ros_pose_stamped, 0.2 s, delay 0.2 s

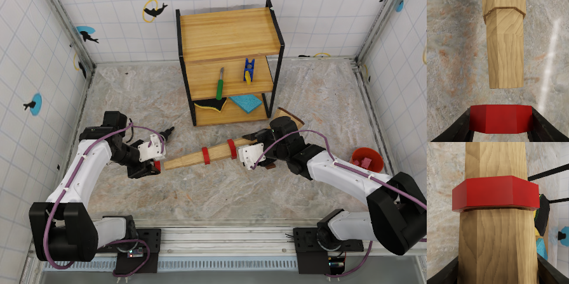R 275 -71 122, 47 63 -61, 69 17 71, 54. L 204 218 124, 10 -49 -86, -97 -23 1, 43. Camera -179 5 951, 49 3 -87, 0 -100 -4
right_pose: {position: {x: 0.2746, y: -0.0708, z: 0.1225}, orientation: {x: 0.471, y: 0.765, z: 0.438, w: 0.040}}
right_gripper: {position: 0.0536}
left_pose: {position: {x: 0.2043, y: 0.2179, z: 0.1243}, orientation: {x: 0.758, y: -0.598, z: 0.200, w: 0.167}}
left_gripper: {position: 0.0431}

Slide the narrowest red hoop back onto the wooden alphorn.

right_pose: {position: {x: 0.2747, y: -0.0708, z: 0.1225}, orientation: {x: 0.471, y: 0.765, z: 0.438, w: 0.040}}
right_gripper: {position: 0.0407}
left_pose: {position: {x: 0.2028, y: 0.2130, z: 0.1242}, orientation: {x: 0.752, y: -0.604, z: 0.203, w: 0.169}}
left_gripper: {position: 0.0366}
